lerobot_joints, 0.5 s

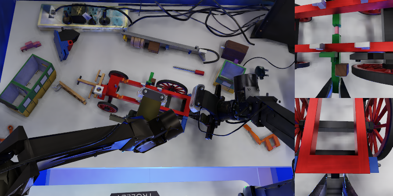R joints 1 89 39 -21 -42 -65, 280 -185 43, 22 67 -71, 95 -30 0, 22. L joints -65 110 76 -42 -32 -40, 251 -21 67, 54 3 -84, -29 -93 -22, 11. Camera -4 10 856, 38 -7 -92, -4 -100 6
{"right_j1.pos": 0.8, "right_j2.pos": 88.6, "right_j3.pos": 39.4, "right_j4.pos": -20.5, "right_j5.pos": -42.5, "right_j6.pos": -64.7, "right_grip.pos": 25, "left_j1.pos": -65.2, "left_j2.pos": 109.9, "left_j3.pos": 76.1, "left_j4.pos": -41.5, "left_j5.pos": -32.1, "left_j6.pos": -39.9, "left_grip.pos": 13}

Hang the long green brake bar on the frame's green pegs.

{"right_j1.pos": 0.8, "right_j2.pos": 88.6, "right_j3.pos": 39.4, "right_j4.pos": -20.5, "right_j5.pos": -42.5, "right_j6.pos": -64.7, "right_grip.pos": 0, "left_j1.pos": -65.1, "left_j2.pos": 111.1, "left_j3.pos": 75.1, "left_j4.pos": -39.9, "left_j5.pos": -32.0, "left_j6.pos": -39.8, "left_grip.pos": 0}
